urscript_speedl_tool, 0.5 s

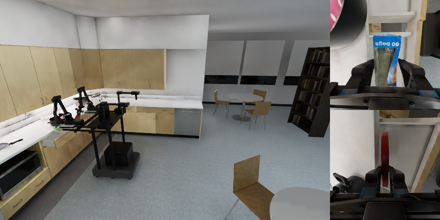R -1616 1063 2739, -43 90 7, 90 44 -4, 16. L -1680 1081 2325, 3 94 34, 99 1 -12, 59. Camera 1136, 0 33 94, 100 0 0

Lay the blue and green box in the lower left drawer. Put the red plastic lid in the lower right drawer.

speedl(in_tool([-0.006, 0.020, 0.123, 0.21, -0.06, 0.08]), a=5) # right
rq_move(255) # right
speedl(in_tool([-0.056, 0.007, 0.120, -0.01, -0.02, 0.00]), a=5) # left
rq_move(194) # left
